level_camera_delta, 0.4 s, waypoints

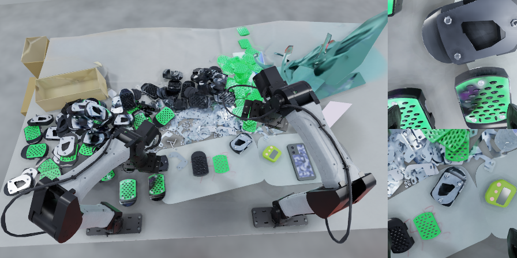R 219 665 394, 0 95 32, 96 9 -25, 98. L -192 833 279, 1 100 -1, 99 -1 -10, 86. Camera 924, -1 88 47, 100 1 0

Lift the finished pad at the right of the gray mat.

R456629508471548505495 L443496602501541500499
